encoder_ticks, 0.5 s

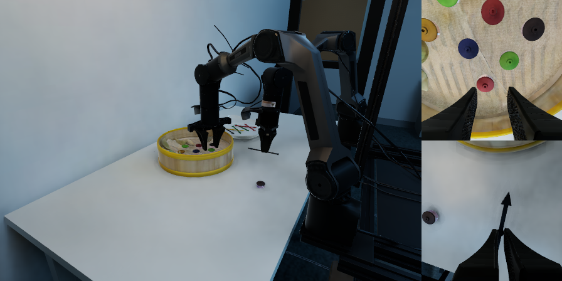R joints 57 114 -82 2 56 39, 214 53 64, 2 12 -99, 29 -95 -11, 8. L joints -21 116 -89 -4 66 11, 367 136 73, -1 0 -100, -53 -85 1, 34. Camera -8 784 399, 46 -80 -38, -87 -50 0
2694,3347,1116,2068,2682,2492,8,1804,3373,1040,2007,2801,2176,34

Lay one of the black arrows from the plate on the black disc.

2821,3562,768,2067,2795,2706,3,1810,3377,1046,2012,2788,2184,34
